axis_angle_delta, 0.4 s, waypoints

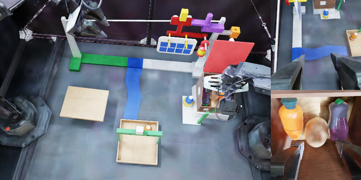R 172 -270 90, 21 0 -98, 0 100 0, 52. L 230 150 318, 0 -76 -65, -100 -1 1, 41. Camera -230 25 838, 44 2 -90, 9 -100 2

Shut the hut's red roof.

right position: 0.7 -0.1 8.3; rotation: 0.90 -0.31 -0.32 2.0; gripper: 5.3
left position: 0.0 0.0 0.0; rotation: 0.89 0.25 0.37 0.1
